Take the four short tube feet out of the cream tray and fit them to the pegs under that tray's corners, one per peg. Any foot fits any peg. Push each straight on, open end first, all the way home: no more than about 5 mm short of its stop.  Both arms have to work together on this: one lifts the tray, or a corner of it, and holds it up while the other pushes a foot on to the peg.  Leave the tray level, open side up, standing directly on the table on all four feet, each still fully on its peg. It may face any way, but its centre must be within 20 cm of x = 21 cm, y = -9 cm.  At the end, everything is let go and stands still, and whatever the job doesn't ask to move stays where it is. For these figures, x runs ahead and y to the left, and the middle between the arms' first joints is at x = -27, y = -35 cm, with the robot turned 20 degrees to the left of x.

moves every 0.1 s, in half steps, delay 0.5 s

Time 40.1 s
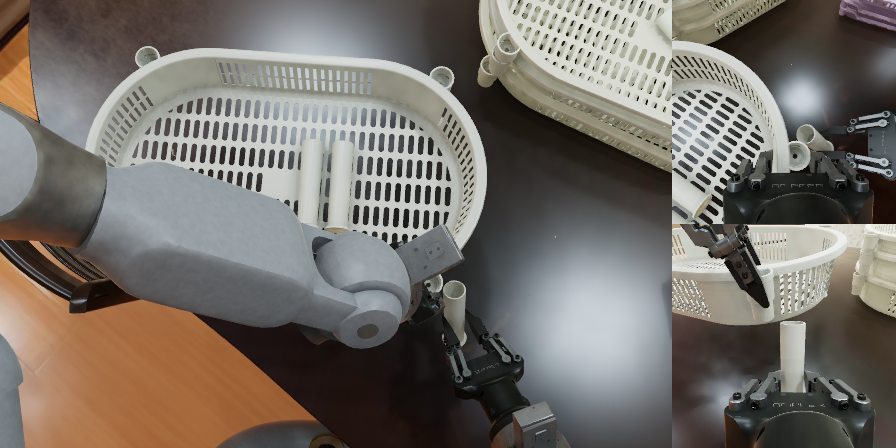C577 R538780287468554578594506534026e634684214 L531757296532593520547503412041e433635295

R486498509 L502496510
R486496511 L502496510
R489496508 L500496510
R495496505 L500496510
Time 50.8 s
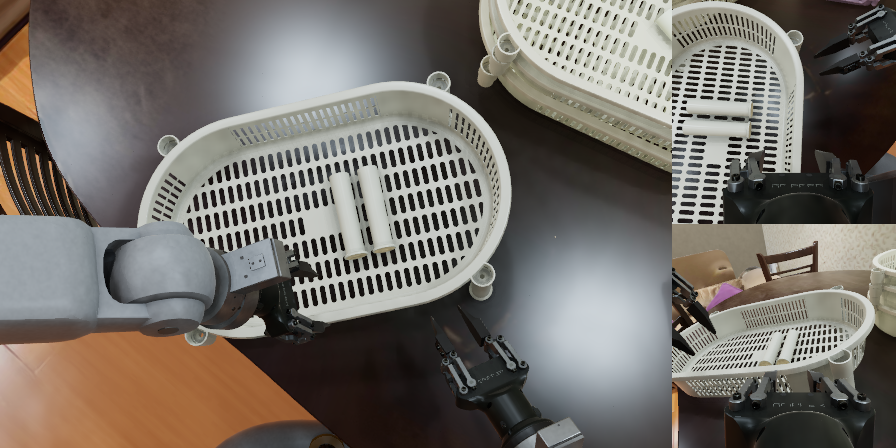C577 R534761286459547578591517538036e636674202 L497757289548588507521497402062e382646275

R488482551484496493500 L435516493504522499500
R491488557484498491500 L435518491506524499500
R489490553484500491500 L435520491506520499500
R486492560481500490500 L441526490508526498500
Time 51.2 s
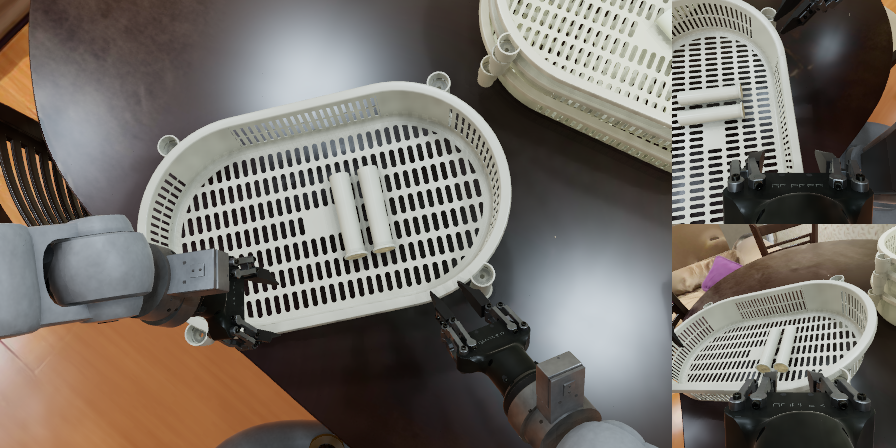C577 R533757293460561568591521536036e637672203 L483758286549587500502499400062e374641265

R481498563477498486500 L440532488510530500500
R487492554488500490500 L460522492506518501500
R478496552487502488500 L478520494504514499500
R471508549476502483500 L485524495506522499500
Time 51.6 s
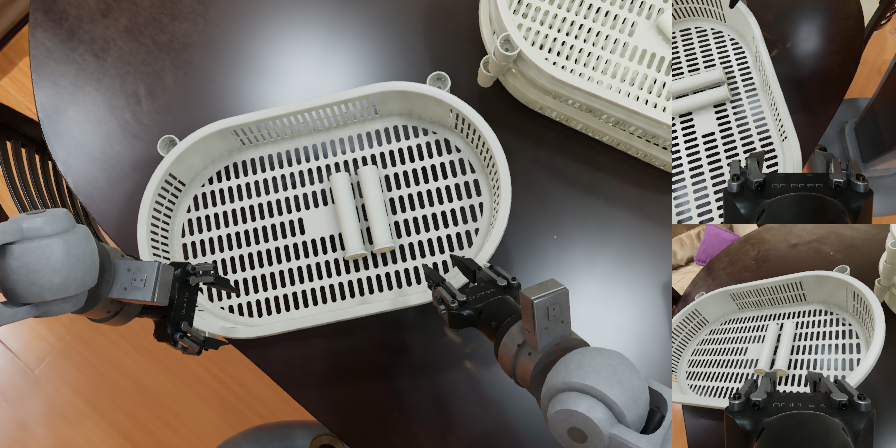C577 R531756303463575555592521533036e634680214 L468762284550587495483504402062e367642255

R451504559476502483500e427504648 L487518495502514502500
R450508553475504479500e417478650 L494506499e497508496
R452516537479504476500 Le494508493
R458520525483504479500
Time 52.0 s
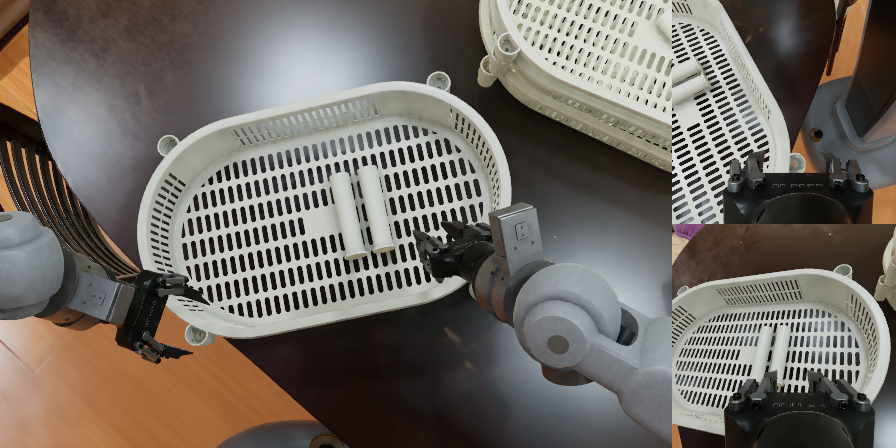C577 R529758311471586543594517529036e627687234 L460767282549586491467510406062e364643251

R466522511485504485500e436464577
R482520510487506486500e448452564
R494520509488504484500
R495520505491504486500
